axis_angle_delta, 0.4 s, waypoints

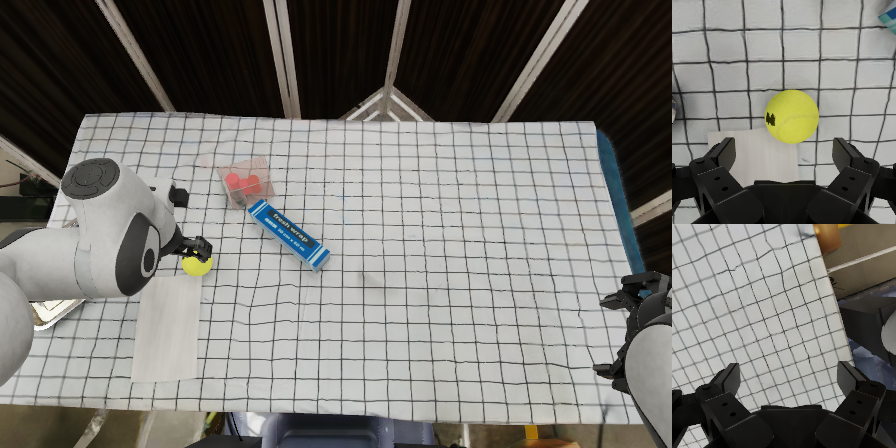R 301 -382 307, 0 0 -100, -95 31 0, 85. L 448 311 101, -2 3 -100, 1 -100 -3, 85. Camera 237 -11 849, 37 1 -93, 4 -100 0

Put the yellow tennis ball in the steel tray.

right position: 0.0 0.0 0.0
left position: 1.0 -0.6 -1.3; rotation: -0.53 -0.39 0.76 2.4; gripper: 8.5
